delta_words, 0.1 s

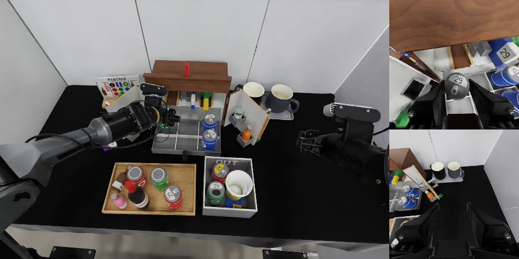R 296 403 256, 9 69 72, 99 2 -14, 61. L -104 525 432, 15 73 67, 97 0 -23, 50. Camera 638, 0 82 57, 100 0 0

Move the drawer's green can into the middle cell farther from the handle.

R right 0 tipaway 0 close 1 L right 11 up 8 near 11 tipright 1 close 4
